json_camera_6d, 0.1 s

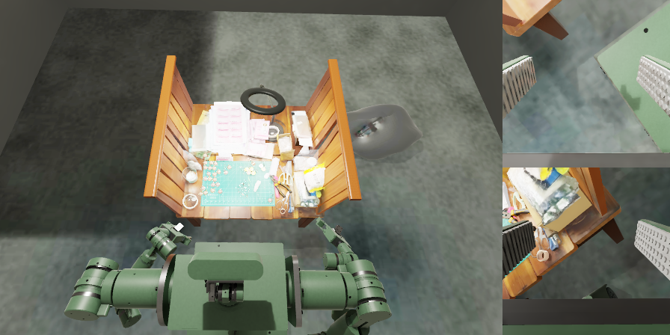R 372 287 1279, -2 -19 98, 77 62 14, 85. L -357 346 1329, 8 25 97, 80 55 -21, 85. Camera 1487, 2 -41 -91
{"right": {"position": [0.372, 0.287, 1.279], "rotation": [0.634, -0.762, -0.131, 0.773, 0.619, 0.139], "gripper": 0.085}, "left": {"position": [-0.357, 0.346, 1.329], "rotation": [0.588, -0.795, 0.150, 0.804, 0.555, -0.212], "gripper": 0.085}}

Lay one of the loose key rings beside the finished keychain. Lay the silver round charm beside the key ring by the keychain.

{"right": {"position": [0.372, 0.287, 1.279], "rotation": [0.634, -0.762, -0.131, 0.773, 0.619, 0.139], "gripper": 0.085}, "left": {"position": [-0.342, 0.329, 1.348], "rotation": [0.575, -0.806, 0.140, 0.814, 0.546, -0.196], "gripper": 0.085}}
